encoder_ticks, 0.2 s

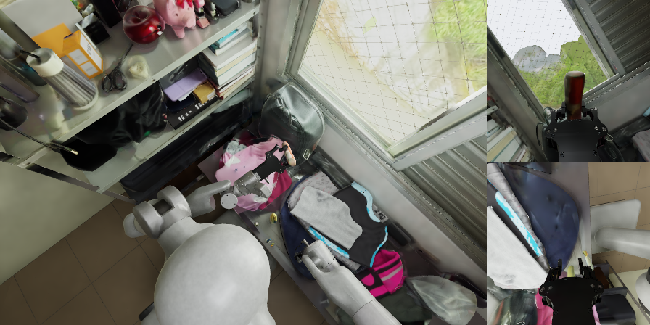R joints 106 44 -134 -125 -105 -57 -5, 269 -166 172, 0 0 -100, -99 12 0, 36. L joints 23 18 20 -133 26 9 18, 417 145 433, 96 -10 28, 5 -87 -49, 34. Camera 119 25 1201, 20 24 -95, 76 -65 0
3257,2553,525,629,849,1405,1988,36,2314,2255,2278,540,2348,2145,2249,34

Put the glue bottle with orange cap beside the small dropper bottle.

3257,2553,525,629,849,1405,1988,36,2339,2270,2292,555,2317,2111,2230,0
